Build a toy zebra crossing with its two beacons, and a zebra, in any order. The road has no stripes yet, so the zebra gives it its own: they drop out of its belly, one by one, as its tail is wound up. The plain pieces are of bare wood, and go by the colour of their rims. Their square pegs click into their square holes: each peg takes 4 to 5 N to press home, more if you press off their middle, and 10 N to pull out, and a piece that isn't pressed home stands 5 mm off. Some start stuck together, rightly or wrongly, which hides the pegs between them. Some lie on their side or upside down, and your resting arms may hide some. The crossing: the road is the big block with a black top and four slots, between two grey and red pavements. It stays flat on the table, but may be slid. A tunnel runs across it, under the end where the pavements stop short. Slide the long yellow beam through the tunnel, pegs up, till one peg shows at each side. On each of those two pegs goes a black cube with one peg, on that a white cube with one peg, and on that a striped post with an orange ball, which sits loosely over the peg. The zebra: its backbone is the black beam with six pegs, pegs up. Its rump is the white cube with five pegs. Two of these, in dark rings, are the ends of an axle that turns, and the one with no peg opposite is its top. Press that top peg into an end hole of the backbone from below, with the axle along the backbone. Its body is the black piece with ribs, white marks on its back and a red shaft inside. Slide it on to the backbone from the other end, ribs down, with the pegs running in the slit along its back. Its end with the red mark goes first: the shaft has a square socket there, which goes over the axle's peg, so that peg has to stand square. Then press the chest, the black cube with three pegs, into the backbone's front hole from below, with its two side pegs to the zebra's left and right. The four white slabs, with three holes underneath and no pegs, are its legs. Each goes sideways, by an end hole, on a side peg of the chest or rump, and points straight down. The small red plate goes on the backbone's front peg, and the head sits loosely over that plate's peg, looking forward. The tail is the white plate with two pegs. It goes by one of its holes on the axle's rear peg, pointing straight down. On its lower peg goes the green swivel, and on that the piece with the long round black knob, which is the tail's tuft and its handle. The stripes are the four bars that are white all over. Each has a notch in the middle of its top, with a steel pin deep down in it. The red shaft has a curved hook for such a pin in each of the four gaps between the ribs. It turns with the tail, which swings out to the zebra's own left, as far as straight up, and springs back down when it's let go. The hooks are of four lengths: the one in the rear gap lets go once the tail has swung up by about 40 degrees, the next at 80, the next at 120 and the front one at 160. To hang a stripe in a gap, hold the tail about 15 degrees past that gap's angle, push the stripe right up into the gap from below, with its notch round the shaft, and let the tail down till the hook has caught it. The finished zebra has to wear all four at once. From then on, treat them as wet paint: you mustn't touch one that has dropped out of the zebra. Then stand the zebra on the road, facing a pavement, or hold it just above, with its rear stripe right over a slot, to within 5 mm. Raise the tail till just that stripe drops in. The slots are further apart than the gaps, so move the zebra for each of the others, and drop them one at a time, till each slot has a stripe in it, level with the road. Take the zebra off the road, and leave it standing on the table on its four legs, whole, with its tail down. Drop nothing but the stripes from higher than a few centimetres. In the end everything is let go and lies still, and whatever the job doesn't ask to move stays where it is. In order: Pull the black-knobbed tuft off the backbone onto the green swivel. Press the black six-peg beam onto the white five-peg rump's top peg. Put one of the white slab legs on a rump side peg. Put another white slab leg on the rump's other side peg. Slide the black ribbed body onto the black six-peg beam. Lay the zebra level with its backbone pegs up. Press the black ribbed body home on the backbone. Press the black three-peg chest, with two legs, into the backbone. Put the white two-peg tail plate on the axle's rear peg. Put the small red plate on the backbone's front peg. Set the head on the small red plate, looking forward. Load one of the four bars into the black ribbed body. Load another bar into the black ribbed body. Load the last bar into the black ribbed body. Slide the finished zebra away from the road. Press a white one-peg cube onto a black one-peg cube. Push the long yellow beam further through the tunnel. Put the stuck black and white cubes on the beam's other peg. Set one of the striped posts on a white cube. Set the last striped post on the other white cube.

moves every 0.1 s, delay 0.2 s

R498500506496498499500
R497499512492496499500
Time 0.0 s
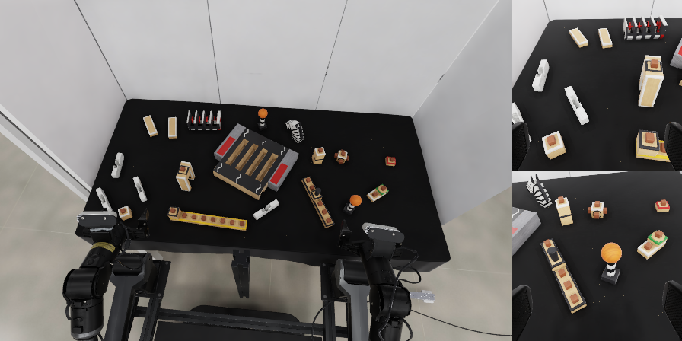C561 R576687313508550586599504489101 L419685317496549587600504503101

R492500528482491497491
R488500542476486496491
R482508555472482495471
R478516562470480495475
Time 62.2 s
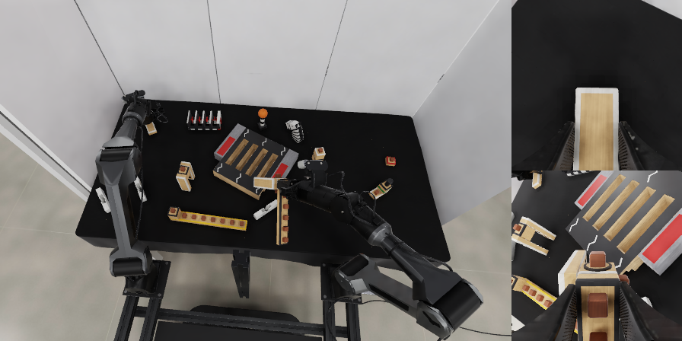C561 R524691343442562553580556522031 L396727430477586545589500546031

R508528489462528521490 L569458488515532516490
R507525489463528522490 L576460488518539517490
R506524488463529522490 L578462488519542517490
R504522488463529522490 L579466483519544516490
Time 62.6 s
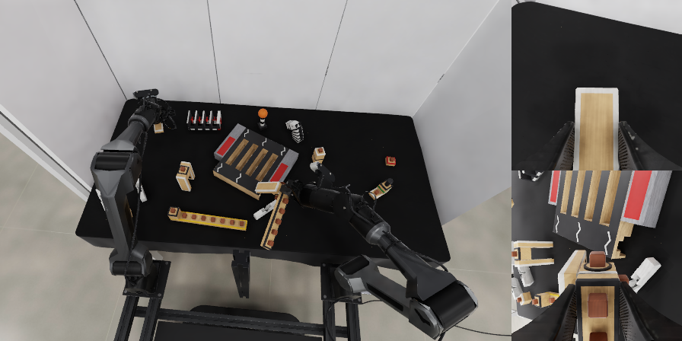C561 R527698341442567546563573473031 L415715424481577561598510518031

R503520488463529523490 L581469478519545515490
R502517489463529523490 L589471466519550515490
R501515489463529524490 L597472455520553515490
R500512490464529524490 L588476452519549512490
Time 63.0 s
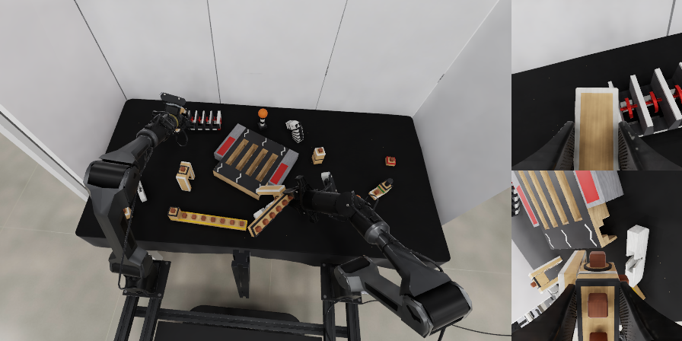C561 R529703339439568540529566431031 L440707418506561579593526473031

R499511490464529525490 L575480453516542509490
R499509491464528525490 L567484448515539507490
R498507492464528526490 L567487441515540507490
R497504494464528527490 L567489432515542507490
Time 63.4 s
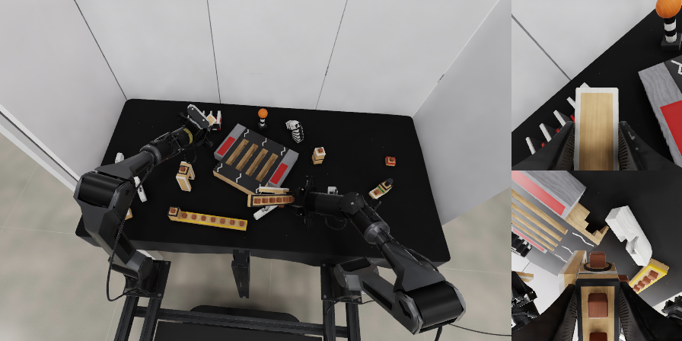C561 R529705338434565538487539409031 L465701403540550577565543438031

R497502495464528528490 L564490427515542505490
R498500497465528529490 L559491422513541504490
R498499498465527529490 L555493419513540503490
R498497500466527530490 L551494416512539502490
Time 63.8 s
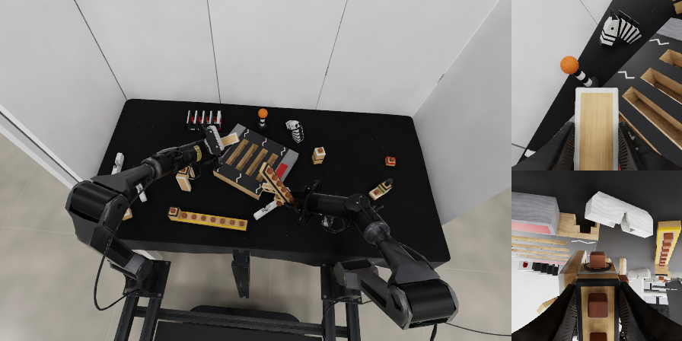C561 R530705339429559539451499413031 L486698381569543558529557423031

R499495501467526531490 L548495414511539501490
R499494501471523529490 L548496419509535500490
R499494501475519526490 L548497425508532500490
R498496499483512518490 L542499446506523500490
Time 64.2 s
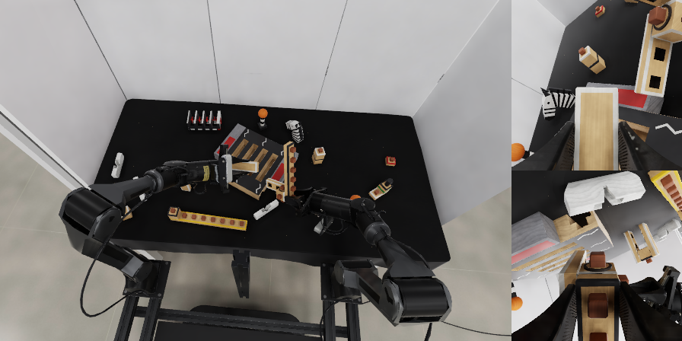C561 R530704341425550544435457438031 L502697355587539529495567426031

R497498497488506512490 L536502465503515499490
R497500495493502508490 L524504485501507499490
R496501494495500506490 L515505496
R496501494496499505490 L508502501
